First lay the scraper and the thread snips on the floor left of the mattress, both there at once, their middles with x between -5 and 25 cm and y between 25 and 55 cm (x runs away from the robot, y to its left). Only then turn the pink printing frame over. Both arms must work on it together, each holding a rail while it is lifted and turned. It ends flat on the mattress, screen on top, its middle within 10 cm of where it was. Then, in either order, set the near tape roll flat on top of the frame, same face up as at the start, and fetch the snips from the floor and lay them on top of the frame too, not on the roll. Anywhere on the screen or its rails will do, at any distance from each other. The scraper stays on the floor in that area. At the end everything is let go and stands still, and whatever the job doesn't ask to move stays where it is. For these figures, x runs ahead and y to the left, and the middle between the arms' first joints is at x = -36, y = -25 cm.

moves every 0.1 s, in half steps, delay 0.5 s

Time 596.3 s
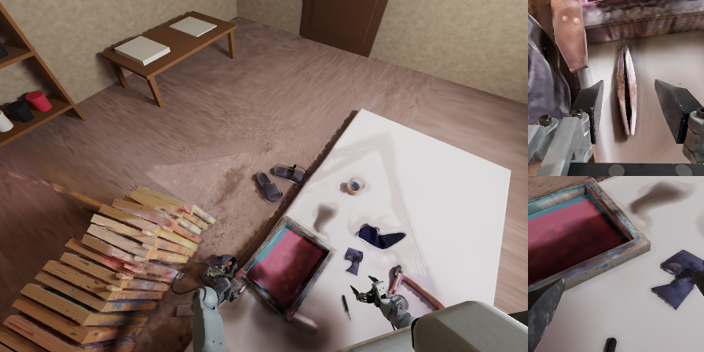C553 R611805324467558574592501540101e675728193 L467844323535588532568500426043e466737223

L496546497
L497536495
L496518499
L498506502
hold
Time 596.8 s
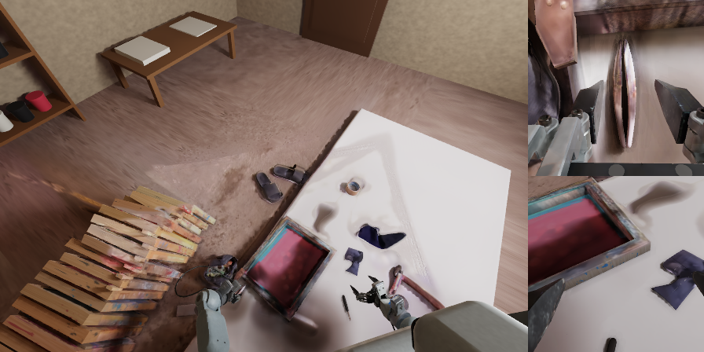C553 R611805324467558574592501540101e675728193 L468853323534588533571500429043e470741225

hold
hold
L498502498500500500460
L498502498500500500460
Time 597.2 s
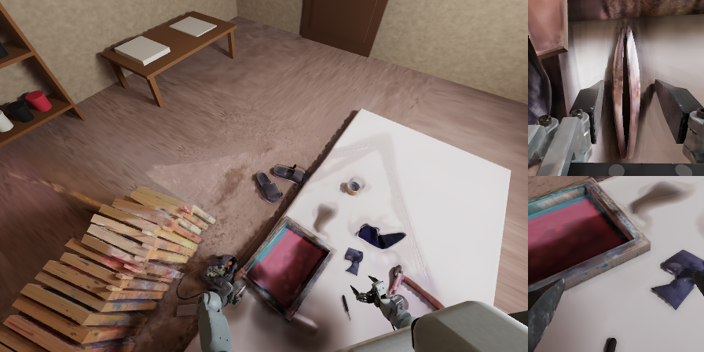C553 R611805324467558574592501540101e675728193 L468859323533588534572500430043e472743228

L498502498500500500468
L500502498500500500483
L489478494500498500483
L478454487500498500483
L438434473500472500490
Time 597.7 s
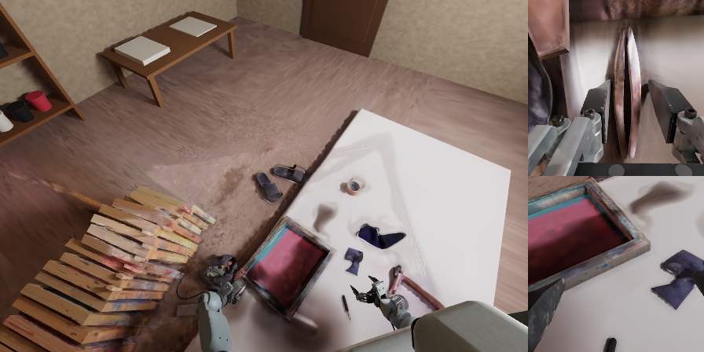C553 R611805324467558574592501540101e675728193 L468859323533588534572500430026e472743228

L412428461502444500490
L401446444502432502490
L407460446502430500490
L413476449500428500490
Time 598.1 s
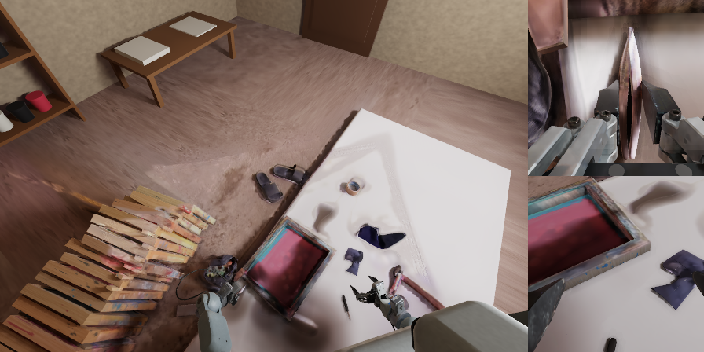C553 R611805324467558574592501540101e675728193 L466857322533588534572499431018e471742225

L410482452502426500490
L417492458502426498490
L413498455502426498490
L414504461504426501490
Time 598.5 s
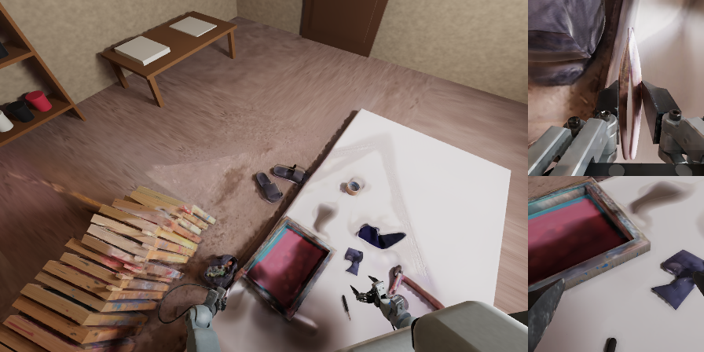C553 R611805324467558574592501540101e675728193 L448846313516588544594500465018e469737208

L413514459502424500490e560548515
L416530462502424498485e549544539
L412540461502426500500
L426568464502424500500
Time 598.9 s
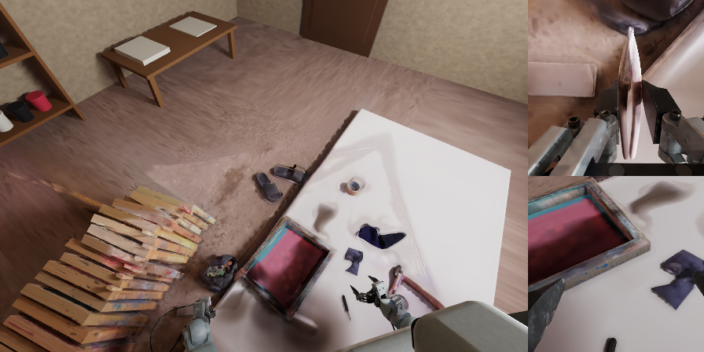C553 R611805324467558574592501540101e675728193 L432845304494589546599500512018e476741197

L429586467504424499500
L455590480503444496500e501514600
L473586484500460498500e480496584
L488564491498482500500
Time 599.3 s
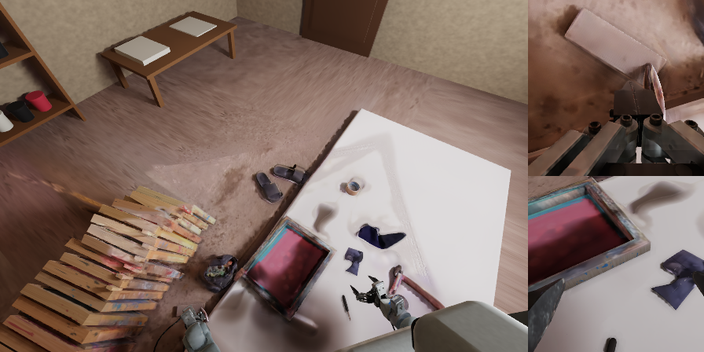C553 R611805324467558574592501540101e675728193 L412850293468588534575501566000e489752203

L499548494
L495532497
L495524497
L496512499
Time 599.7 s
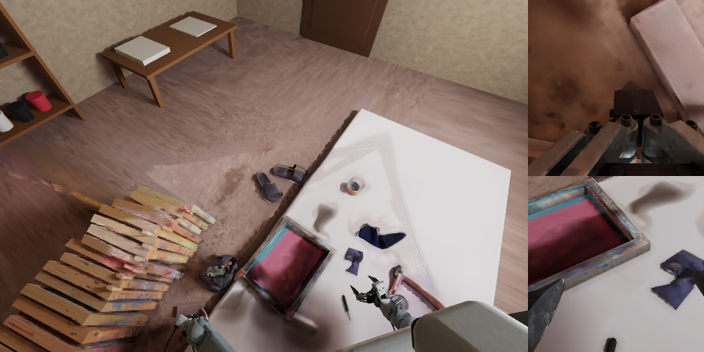C553 R611805324467558574592501540101e675728193 L400865288456588518538500592000e495758221

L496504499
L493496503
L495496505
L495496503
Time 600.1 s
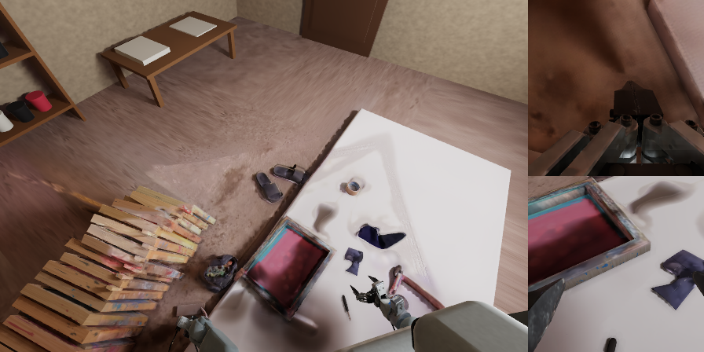C553 R611805324467558574592501540101e675728193 L399875287455588516534501594000e492757229

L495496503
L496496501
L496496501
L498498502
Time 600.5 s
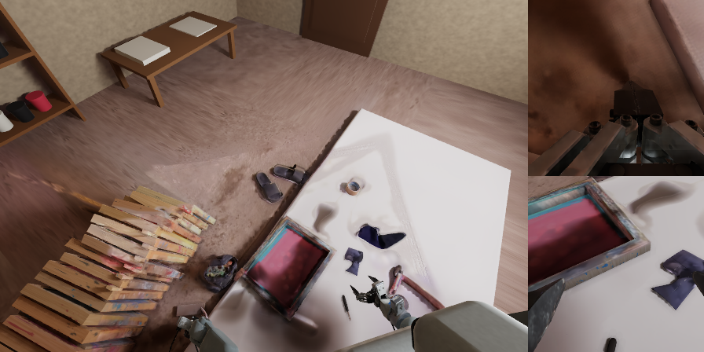C553 R611805324467558574592501540101e675728193 L400876286456588515534501594000e491756231

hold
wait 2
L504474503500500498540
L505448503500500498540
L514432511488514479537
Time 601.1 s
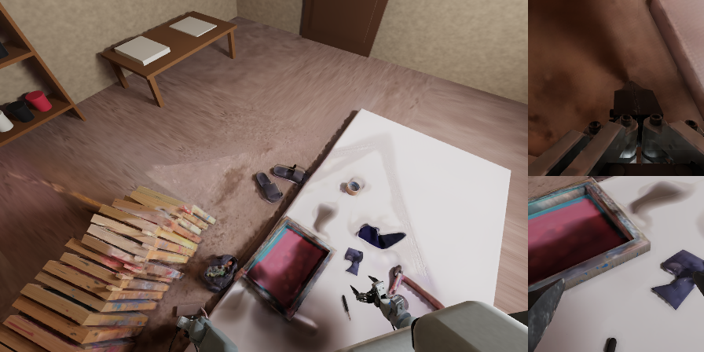C553 R611805324467558574592501540101e675728193 L399876287455588516534501594000e491756230

L525432518476526458518
L520422531473538455506
L541432511461554451500e255242594
L549466470460546459500e313276600
L550460437458556467500e337280586
L535446409458566477500e356282572
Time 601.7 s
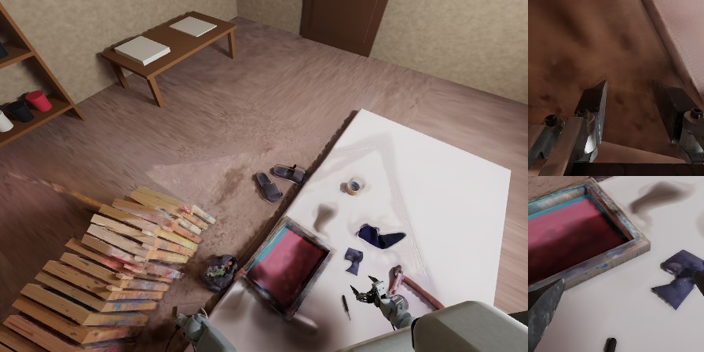C553 R611805324467558574592501540101e675728193 L403868288467593513538501592040e489755227

L526450397466560489500e381306542
L530462394474552497500e405334517
L517478389478538499500e432374502
L511494398482522498500e458418495
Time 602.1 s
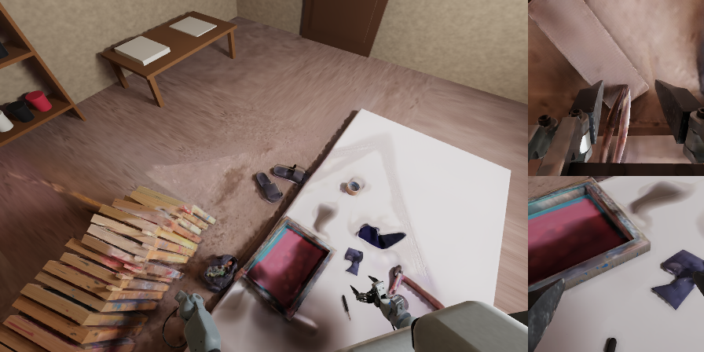C553 R611805324467558574592501540101e675728193 L414860309486597518558493581044e469739232

L503502435488510499500e482464496
L507500487
L507500504
hold
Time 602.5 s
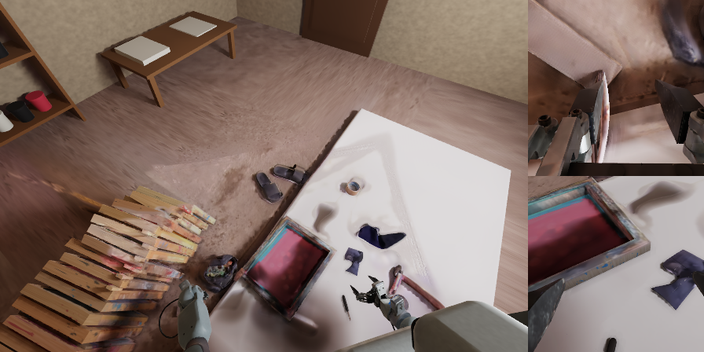C553 R611805324467558574592501540101e675728193 L421854309494599513577496564044e455721238

hold
hold
L502524498496498497500
L504546499495494497500
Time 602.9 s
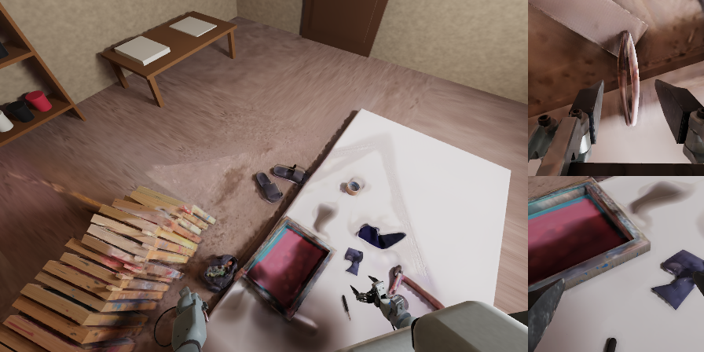C553 R611805324467558574592501540101e675728193 L421853298495600507581500559044e451712237

L501556494495494497500
L494552489496494499500
L486542487
L491532492e520522531
L491516494e512508521
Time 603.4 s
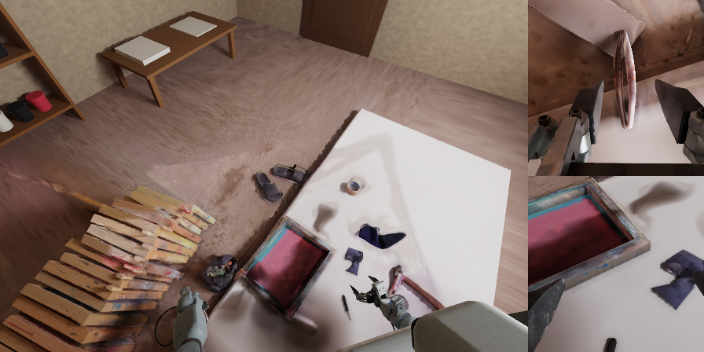C553 R611805324467558574592501540101e675728193 L422854299496600506581500559044e452713239

L489504496
L492498498
L498500500
hold
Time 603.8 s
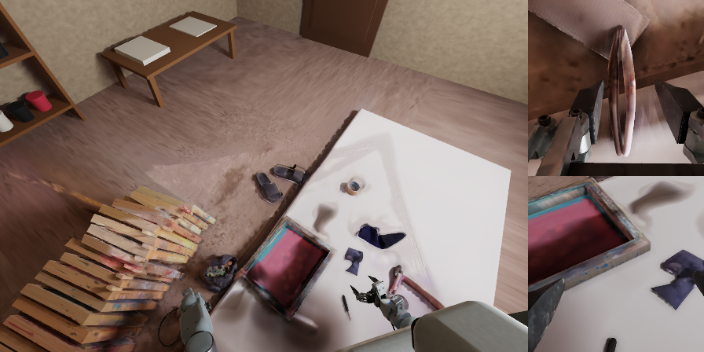C553 R611805324467558574592501540101e675728193 L423865299498600504579499562044e458722246

hold
L500500500500500500460
L500500500500500500460
L500500500500500500467
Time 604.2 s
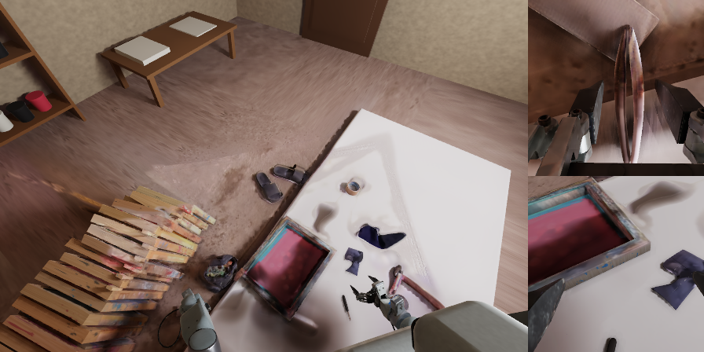C553 R611805324467558574592501540101e675728193 L422867298497600503579500562044e459722248

L500500502500500500482
L500500502500500500482
L500500500500500500482e500494510
Le500494510
hold
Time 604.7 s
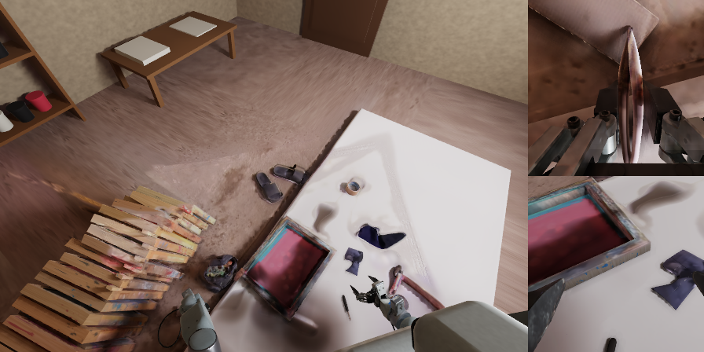C553 R611805324467558574592501540101e675728193 L422867298497600503579500562019e459722248

hold
hold
hold
hold
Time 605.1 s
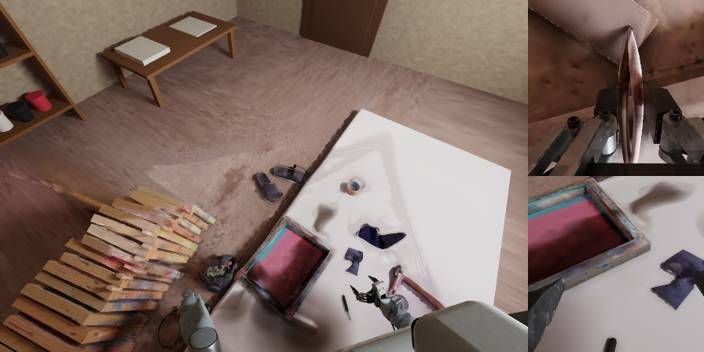C553 R611805324467558574592501540101e675728193 L422867298497600504578500562019e459722248

hold
hold
L494472499
L487444495502498502490
